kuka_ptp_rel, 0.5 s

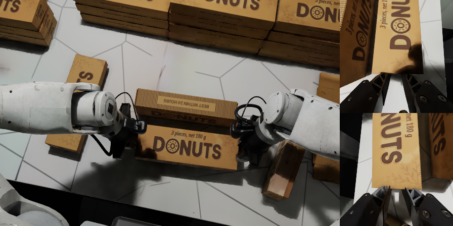R joints -156 56 115 -100 65 11 42, 307 -158 53, -29 27 -92, 96 8 -28, 20. L joints 163 34 -127 -120 -57 30 -19, 278 132 54, -3 -35 -94, -99 -11 7, 21. Camera 106 -7 1073, 26 6 -96, 23 -97 0

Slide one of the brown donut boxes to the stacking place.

R: PTP_REL {A1 -2.93, A2 0.42, A3 -0.18, A4 1.54, A5 -0.23, A6 -0.82, A7 -1.66}
R: GRIP(19.5)
L: PTP_REL {A1 -0.07, A2 4.13, A3 4.31, A4 2.55, A5 -1.43, A6 -4.75, A7 2.25}
L: GRIP(20.0)
